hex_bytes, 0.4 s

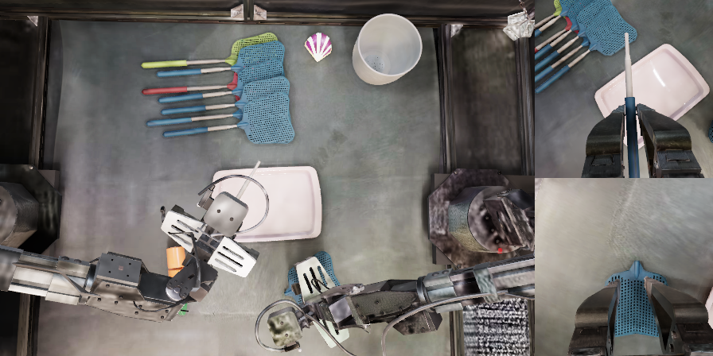R 95 815 -153, -30 95 -11, -37 -1 93, 25. L -35 709 14, 34 77 55, 86 -1 -52, 11. Camera 854, 4 99 10, 100 -4 0

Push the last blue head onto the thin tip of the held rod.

8098039218038078199B1800800800800800800FFF
